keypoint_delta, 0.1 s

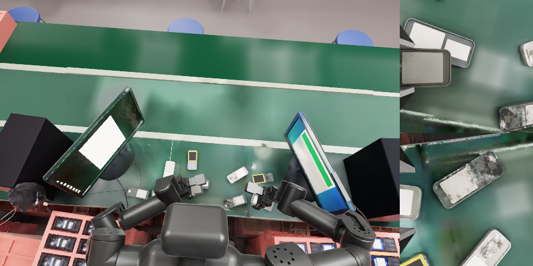R 304 1265 223, -26 96 8, 29 0 96, 69. L -24 1264 263, 33 94 7, 20 0 -98, 50. Camera 1314, 2 91 42, 100 -2 0

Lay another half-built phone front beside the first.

R517501494503502494511503502 L513501496492501511507501476
